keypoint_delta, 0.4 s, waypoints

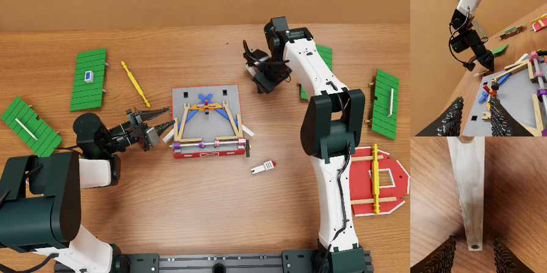R 189 776 459, -7 99 8, 74 0 68, 36. L -96 629 287, 89 4 46, 34 61 -71, 28. Camera 789, 0 94 35, 100 0 0

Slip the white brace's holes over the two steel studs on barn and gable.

R498497499525500530471500480 L500500500502503497498497503
